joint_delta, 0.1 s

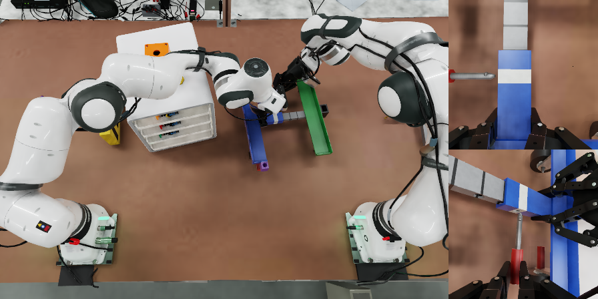R joints 27 36 -10 -103 57 112 145, 513 -182 78, -37 61 -70, -15 70 70, 15. L joints -27 60 -45 -79 44 130 4, 401 -132 62, 1 -19 -98, -99 -13 1, 39. Camera -98 20 1039, 36 0 -93, -1 -100 -1

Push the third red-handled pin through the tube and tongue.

R499507500508499497502485 L498505501506500501502461
